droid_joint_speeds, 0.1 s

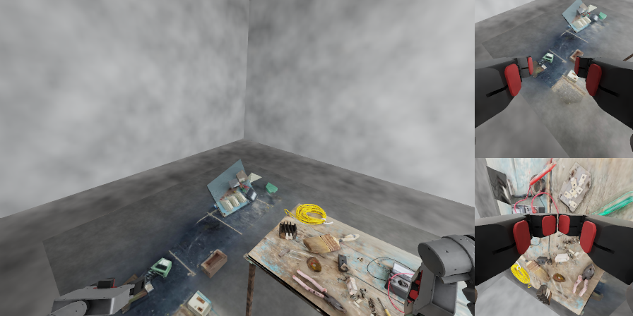R joints 129 -78 79 92 -1 -110 -47, 579 -635 99, 33 -28 -90, -69 58 -44, 2. L joints -82 -95 102 -102 20 50 -19, 702 437 -8, 74 4 -67, 2 -100 -3, 106. Torso joints 542. Base. Camera 121 1 824, 92 -2 -40, 0 -100 3

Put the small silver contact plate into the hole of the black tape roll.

[0.19, 0.13, 0.11, -0.24, 0.15, 0.07, -0.13, 0.99, 0.00, 0.00, 0.00, 0.00, 0.00, 0.00, 0.00, 0.00, 0.000, 0.000, 0.000, 0.00]
